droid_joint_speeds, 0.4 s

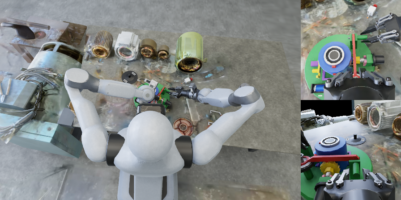R joints 38 42 -119 88 89 25 -25, 533 -130 107, 41 77 -49, 87 -49 -4, 33. L joints -38 -62 82 -116 -140 17 -58, 441 -36 167, 41 -23 -88, -50 -87 0, 16. Camera -170 2 1291, 46 0 -89, 2 -100 1

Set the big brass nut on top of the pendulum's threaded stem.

[0.06, -0.08, -0.04, 0.04, -0.03, -0.01, -0.04, 0.62, 0.00, 0.00, 0.00, 0.00, 0.00, 0.00, 0.00, 0.82]
